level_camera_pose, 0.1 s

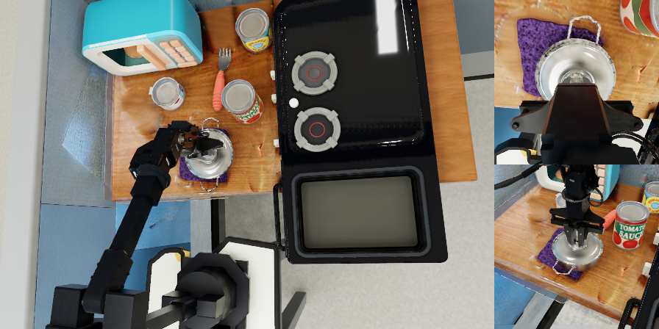R -254 665 133, 1 100 2, 99 -1 15, 13. Camera 724, -24 96 15, 97 25 0
R436666283501600502599499515013

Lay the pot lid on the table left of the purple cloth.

R436664284501600503599498515000
